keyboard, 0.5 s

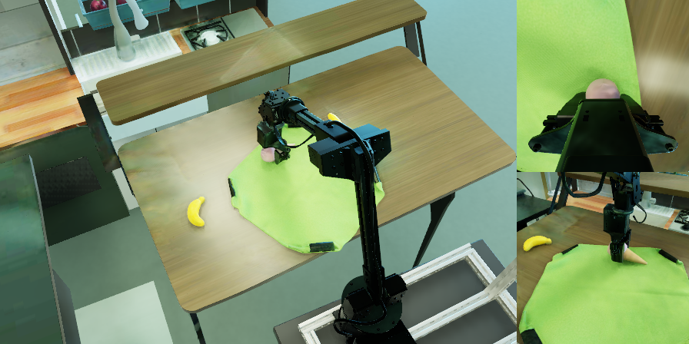R 32 816 642, 0 100 1, -60 -1 80, 40. Camera 840, 0 81 58, 100 0 0

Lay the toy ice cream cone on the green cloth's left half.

> a1 r41 s11 x19
